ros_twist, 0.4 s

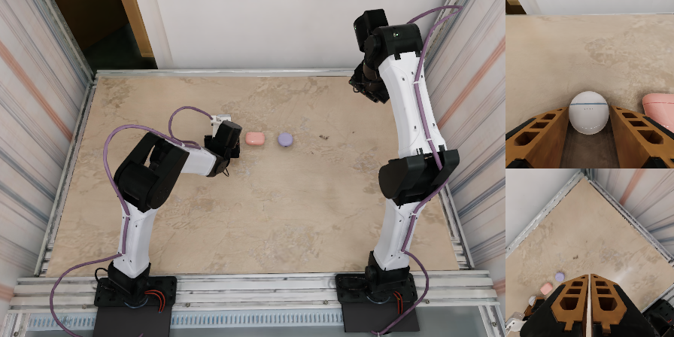R 410 -291 285, 32 -27 -91, -71 -71 -4, 0. L 461 97 14, 77 2 -64, 2 -100 0, 49. Camera -177 17 950, 49 -1 -87, -2 -100 1

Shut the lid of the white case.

right_twist: {linear: {x: 0.000, y: 0.000, z: 0.000}, angular: {x: 0.00, y: 0.00, z: 0.00}}
right_gripper: {position: 0.000}
left_twist: {linear: {x: 0.002, y: -0.009, z: 0.017}, angular: {x: -0.01, y: 0.01, z: 0.00}}
left_gripper: {position: 0.006}
